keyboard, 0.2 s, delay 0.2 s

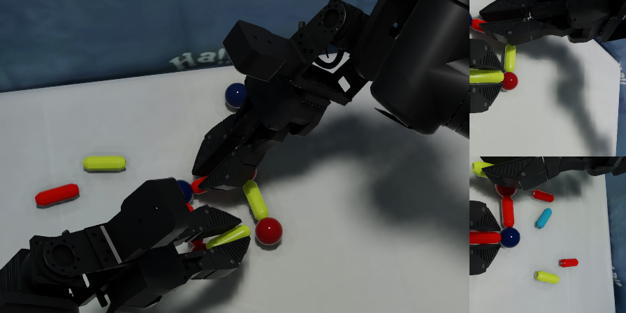R -32 728 301, -60 71 -37, -36 17 92, 18. L -4 700 215, 60 69 39, 46 10 -88, 18. Camera 761, 0 91 41, 100 0 0

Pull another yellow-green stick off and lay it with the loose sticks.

R> d4 r5 w2 e1 x18 L> a23 r1 w8 q5 l1 x18
